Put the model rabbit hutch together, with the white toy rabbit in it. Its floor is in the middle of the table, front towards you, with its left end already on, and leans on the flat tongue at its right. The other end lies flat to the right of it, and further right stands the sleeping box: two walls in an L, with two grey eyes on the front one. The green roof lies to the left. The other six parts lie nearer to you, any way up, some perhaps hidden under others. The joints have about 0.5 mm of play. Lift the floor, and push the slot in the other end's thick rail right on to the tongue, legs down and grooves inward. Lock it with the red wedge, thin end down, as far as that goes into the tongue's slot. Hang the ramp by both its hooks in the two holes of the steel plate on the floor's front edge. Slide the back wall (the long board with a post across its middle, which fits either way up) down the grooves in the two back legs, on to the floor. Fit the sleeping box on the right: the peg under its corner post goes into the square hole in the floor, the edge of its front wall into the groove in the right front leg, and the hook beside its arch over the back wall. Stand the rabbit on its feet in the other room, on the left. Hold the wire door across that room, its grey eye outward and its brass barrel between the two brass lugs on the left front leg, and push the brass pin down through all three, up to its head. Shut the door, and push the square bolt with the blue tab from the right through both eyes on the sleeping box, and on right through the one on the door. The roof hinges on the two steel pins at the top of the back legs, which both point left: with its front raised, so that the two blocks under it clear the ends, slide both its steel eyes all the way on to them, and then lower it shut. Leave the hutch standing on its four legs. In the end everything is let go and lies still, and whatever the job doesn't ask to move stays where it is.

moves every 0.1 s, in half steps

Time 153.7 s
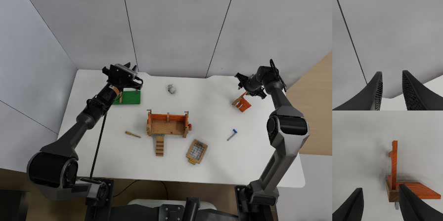C565 R597715379500597525573517434038 L466665380540522589590509457022

R516520503500510500500
R516520503500508500500
R514520503500508498500
R514520503500508498500
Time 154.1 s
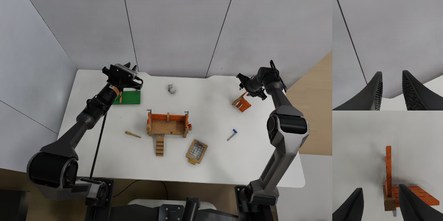C565 R599717379501597524571517431038 L466665380540522589590509457022

R512518501502508498500
R510514502
R506510502
R504506502
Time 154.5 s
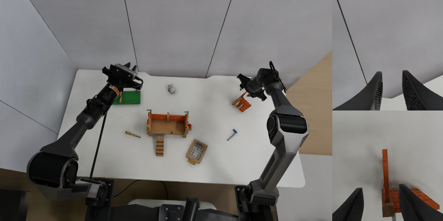C565 R600719379502597525569517429038 L466665380540522589590509457022

R502506502
R502506502
R502504500
hold
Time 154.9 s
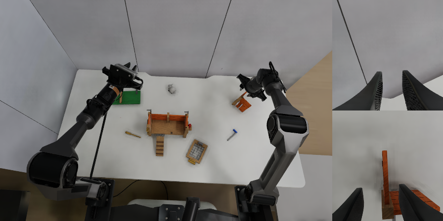C565 R600719379503597525569517429038 L466665380540522589590509457022

hold
hold
hold
R502512502498500502494
R502522502498500502494
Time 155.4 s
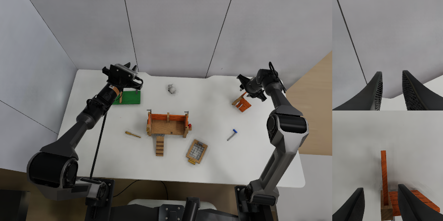C565 R600720379503597525569516429034 L466665380540522589590509457022

R502528502
R498518504
R498516502
R498516502
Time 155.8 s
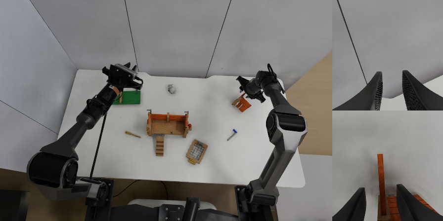C565 R601724379503597524568516429033 L466665380540522589590509457022

R498518502
R498518502
R496518502
R496514502
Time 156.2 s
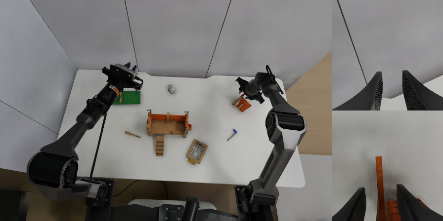C565 R601727379503597524568516429033 L466665380540522589590509457022

R496508502
R496504500
R496500500
hold
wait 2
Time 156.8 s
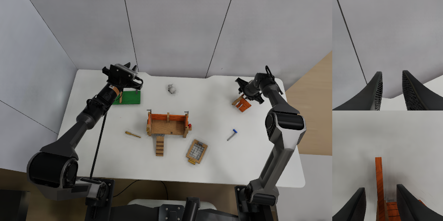C565 R601727380503597524568516429033 L466665380540522589590509457022

R498500500500500502467
R498500500500500500467
R500500500500500500482
R500500500500500500495
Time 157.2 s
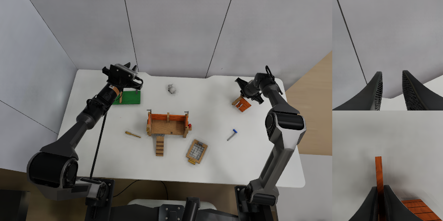C565 R601727380502597524568516429006 L466665380540522589590509457022

R500500500500500500495
R500500500500500500495
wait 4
R500468500
R498436500
R472404505506490494495
R447376515514480489495
R425366518519474485495
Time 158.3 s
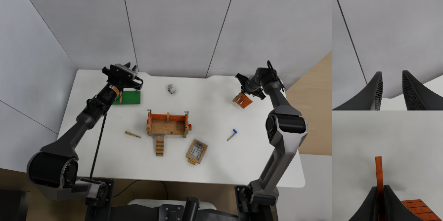C565 R598718380503597526571516432006 L466665380540522589590509457022

R411368516521470483495
R402382505519470483495
R396392499519470485495
R402414493516474489495
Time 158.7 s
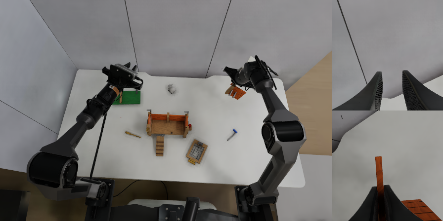C565 R579699382504593537585516450006 L466665380540522589590509457022

R411430488514478491495
R421440486512480491495
R445454489508488494495
R445460485506488496495
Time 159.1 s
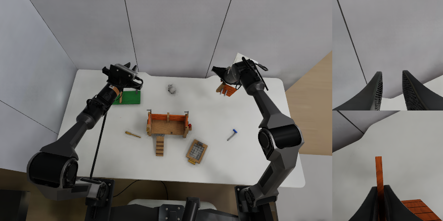C565 R566692380503591542591516461006 L466665380540522589590509457022

R437462481506486496495
R427456479510482496495
R441460483508486496495
R443464481508486496495
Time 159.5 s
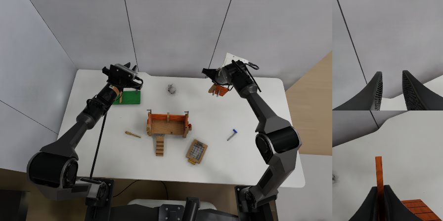C565 R555688378500589545594515470006 L466665380540522589590509457022

R439468475508486496495
R427466471508484496495
R443470475506488498495
R445472473506488498495
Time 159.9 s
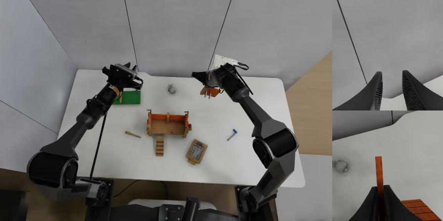C565 R544686374497588547597514479006 L466665380540522589590509457022

R440470467508486498495
R432470461508484496495
R446474469506488498495
R446476467506486498495
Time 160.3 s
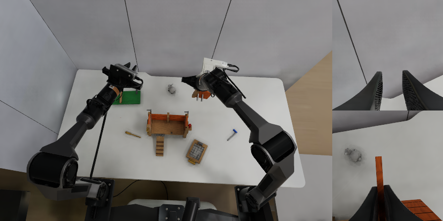C565 R533684369494587549598514488006 L466665380540522589590509457022

R444476463506486498495
R438476455506484496495
R450478462506488498495
R452484460504486498495
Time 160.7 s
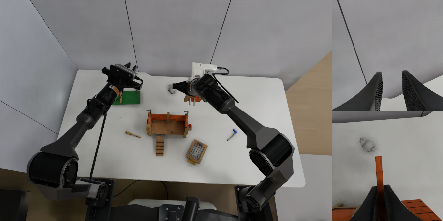C565 R523682363490586549599513497006 L466665380540522589590509457022

R450486454504486498495
R439488447504482496495
R452488458504486498495
R456492456504486498495
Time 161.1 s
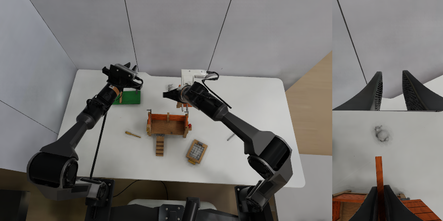C565 R514683355487586548599511507006 L466665380540522589590509457022

R456500452502486496495
R447504442502484496495
R458498456504486498495
R466516460500488496495
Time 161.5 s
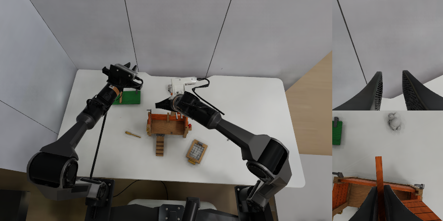C565 R506685347485587547598509515006 L466665380540522589590509457022

R470532459496488494495
R466544454494486492495
R472536463496490494495
R478546465494490494495
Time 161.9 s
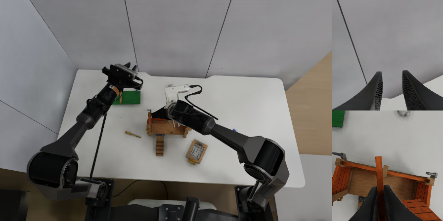C565 R502692340486590542597505522006 L466665380540522589590509457022

R482554463492490492495
R482560461490490490495
R484552465490492492495
R491546478494494496495
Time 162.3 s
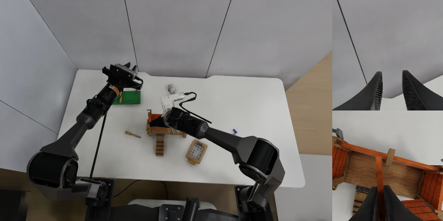C565 R501700335488592537597502525006 L466665380540522589590509457022

R495540488496496498495
R498536494
R500530498498498498495
R500524500
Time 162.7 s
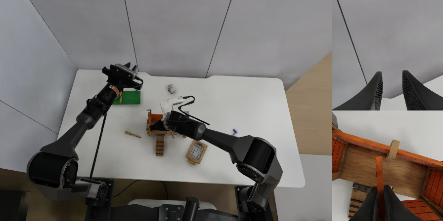C565 R501707333489593534596501528006 L466665380540522589590509457022

R500520502498498498495
R500518500
R502518500
R502518500
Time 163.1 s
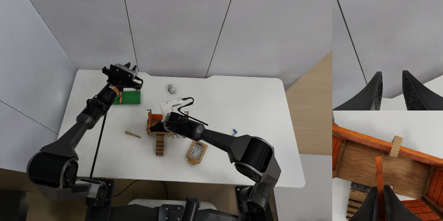C565 R501710332489594533596501529006 L466665380540522589590509457022

R502514502500498498495
R500508504
R500504504
hold
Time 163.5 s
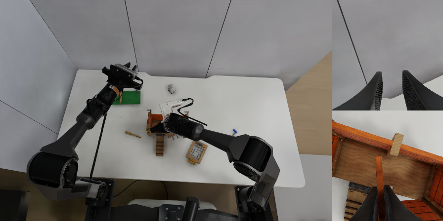C565 R501712332490594532596500529006 L466665380540522589590509457022

R500498504
R500498504
R500498504
R500498504
hold
R502500506502502502495
R504502510
R508502508
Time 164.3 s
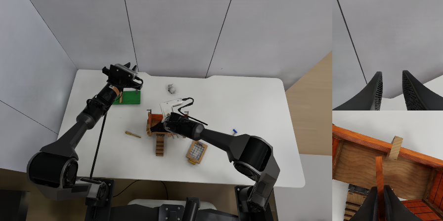C565 R501712333489594533596501529006 L466665380540522589590509457022

R510500504
R512498499
R510496500
R510494500
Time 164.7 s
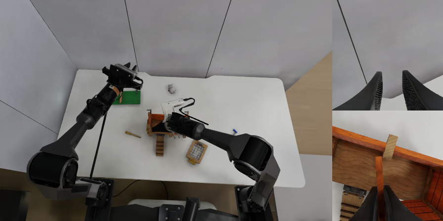C565 R503713333490594532596500528006 L466665380540522589590509457022

R510492500
R506490496
R502488494
R500490494
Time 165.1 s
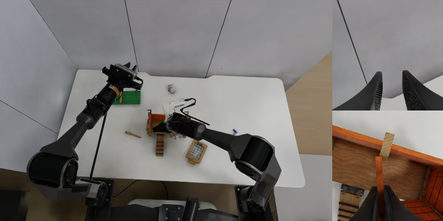C565 R503713333490594532596500528006 L466665380540522589590509457022

R502490496
R502490494
R502490494
R504492496
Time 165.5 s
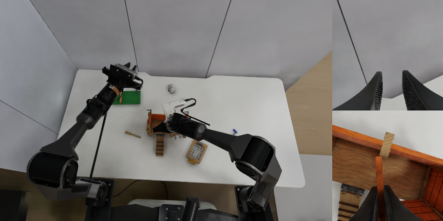C565 R503713333490594533596501528006 L466665380540522589590509457022

R508492498
R508492498
R506492498
R504492498
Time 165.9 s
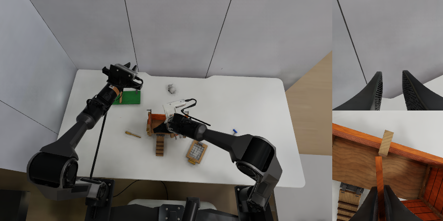C565 R504713332490594533596501529006 L466665380540522589590509457022

R504490498
R504490498
R504490498
R502492500
R502494500
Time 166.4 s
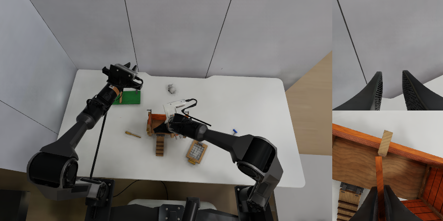C565 R504713332489594533596501528006 L466665380540522589590509457022

R502494500
R502496500
hold
hold
R502498506500510500495
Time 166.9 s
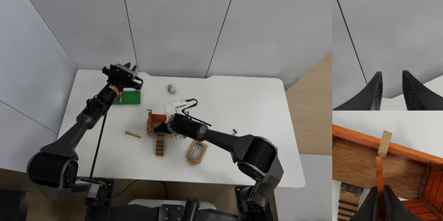C565 R504713332489594533596501527006 L466665380540522589590509457022

R507500514500522500495
R507498518500530500495
R507500520498532498495
R509508518498530496495
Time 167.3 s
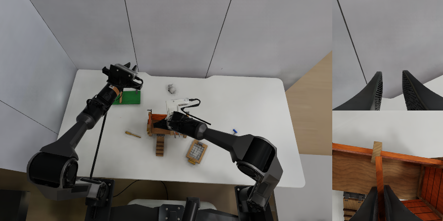C565 R505710335493593535599502513006 L466665380540522589590509457022

R509516516496528496495
R507518512496522498495
R507516512496522498495
R509516514496524498495
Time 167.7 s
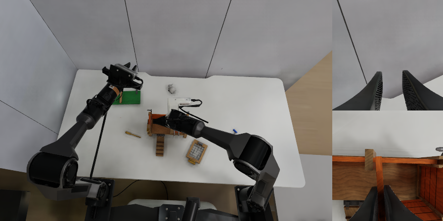C565 R506710337498593535600502501006 L466665380540522589590509457022

R507516512498520498495
R504516506498512498495
R502516502498506496495
R500516502
